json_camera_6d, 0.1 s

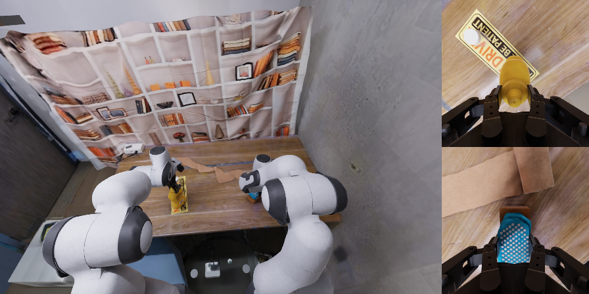R 221 282 1133, 3 69 72, 66 52 -53, 41. L -273 241 1040, 3 69 72, 84 38 -39, 39. Camera 1088, -3 -69 -72
{"right": {"position": [0.221, 0.282, 1.133], "rotation": [0.747, -0.497, 0.442, 0.664, 0.524, -0.533], "gripper": 0.041}, "left": {"position": [-0.273, 0.241, 1.040], "rotation": [0.546, -0.613, 0.571, 0.837, 0.378, -0.395], "gripper": 0.039}}

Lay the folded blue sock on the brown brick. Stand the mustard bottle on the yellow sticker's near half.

{"right": {"position": [0.222, 0.282, 1.136], "rotation": [0.747, -0.498, 0.439, 0.663, 0.525, -0.533], "gripper": 0.009}, "left": {"position": [-0.273, 0.242, 1.042], "rotation": [0.546, -0.614, 0.569, 0.837, 0.378, -0.396], "gripper": 0.008}}
